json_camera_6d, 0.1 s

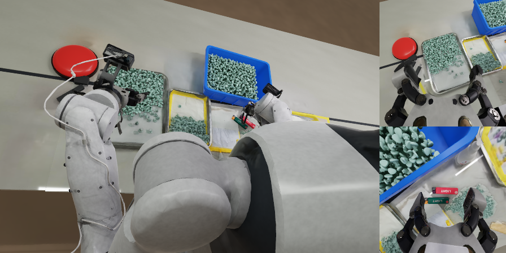R 275 -46 996, 2 2 100, 80 60 -3, 97. L -192 -121 684, 6 -43 90, 92 37 12, 120. Camera 802, 29 -44 -85
{"right": {"position": [0.275, -0.046, 0.996], "rotation": [0.602, -0.799, 0.000, 0.798, 0.601, -0.026], "gripper": 0.097}, "left": {"position": [-0.192, -0.121, 0.684], "rotation": [0.381, -0.823, -0.422, 0.923, 0.366, 0.119], "gripper": 0.120}}

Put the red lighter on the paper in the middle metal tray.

{"right": {"position": [0.269, -0.039, 1.012], "rotation": [0.636, -0.771, 0.028, 0.771, 0.634, -0.063], "gripper": 0.096}, "left": {"position": [-0.192, -0.121, 0.684], "rotation": [0.381, -0.823, -0.422, 0.923, 0.366, 0.119], "gripper": 0.120}}
